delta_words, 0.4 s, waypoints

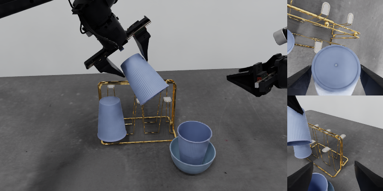R 208 217 466, -67 31 67, 72 7 69, 56. L -25 222 529, 42 83 38, 81 -53 26, 63. Camera 482, 0 50 86, 100 0 0

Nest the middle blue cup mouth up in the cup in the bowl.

R left 40 up 14 away 6 tipaway 7 ccw 7 tipleft 8 close 10 L left 7 up 8 near 5 tipnear 8 ccw 3 tipright 17 close 41
